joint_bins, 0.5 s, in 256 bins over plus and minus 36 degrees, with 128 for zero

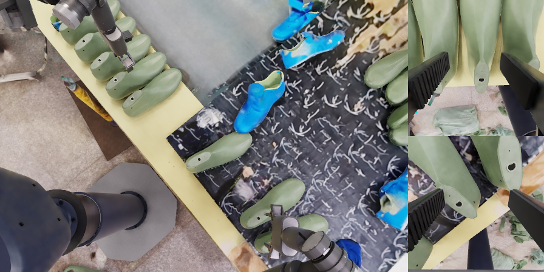R joints -52 69 94 -103 26 145 49, 453 -410 125, -5 3 -100, -71 -70 2, 75. L joints -146 -66 153 -108 -66 109 -72, 447 279 129, -5 -1 -100, -2 -100 1, 61. Camera 366 -218 1060, 13 15 -98, 76 -64 0

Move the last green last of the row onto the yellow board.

129 129 127 129 128 127 128 255 131 139 107 133 123 143 149 211
